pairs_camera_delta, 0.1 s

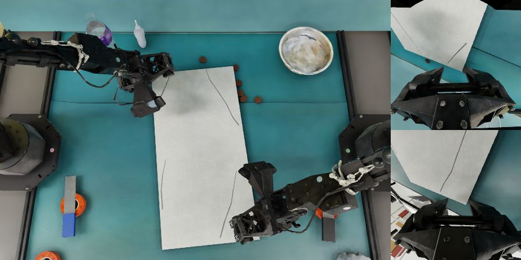R 132 246 718, -28 56 78, 90 -12 41, 61. L -102 -152 840, 31 -2 95, -90 33 30, 61. Camera 792, -1 -29 -96

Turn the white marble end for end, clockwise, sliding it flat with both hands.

R: position x=-19 y=+4 z=-9 rotation rx=+0.0 ry=-2.5 rz=+1.8 | L: position x=+16 y=-6 z=-3 rotation rx=-0.1 ry=+2.2 rz=+0.4
